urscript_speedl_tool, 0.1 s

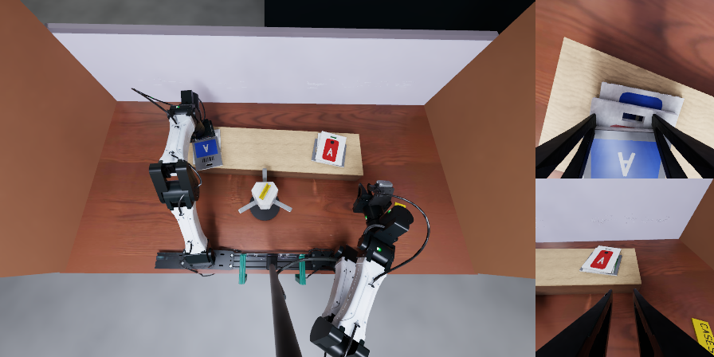R 349 690 219, 6 37 93, 100 -1 -6, 27. L -270 790 478, -7 96 26, 95 -1 30, 70. Camera 896, 1 94 34, 100 -1 0

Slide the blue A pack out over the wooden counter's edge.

speedl(in_tool([0.000, 0.000, 0.000, 0.00, 0.00, 0.00]), a=5) # right
rq_move(183) # right
speedl(in_tool([0.003, 0.004, 0.001, 0.00, 0.00, 0.00]), a=5) # left
rq_move(73) # left
